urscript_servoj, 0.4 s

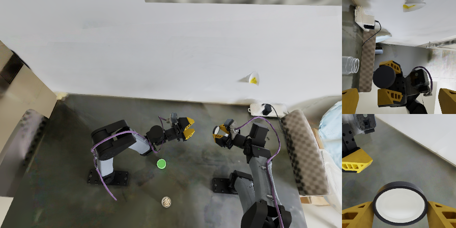R joints -13 48 24 -24 -59 -40, 225 -215 161, 52 76 -39, 81 -59 -5, 48. L joints -56 109 34 80 9 -99, 238 -88 176, 42 -90 9, 10 14 99, 77. Camera -112 -8 930, 48 3 -88, 7 -100 0
servoj([-0.2195, 0.8422, 0.4268, -0.4223, -1.0234, -0.6986]) # right
rq_move(122) # right
servoj([-0.9734, 1.9018, 0.5885, 1.4024, 0.1648, -1.7299]) # left
rq_move(44) # left

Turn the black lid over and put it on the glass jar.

servoj([-0.0078, 0.9006, 0.3413, 0.1377, -0.9648, -0.3506]) # right
rq_move(150) # right
rq_move(47) # left
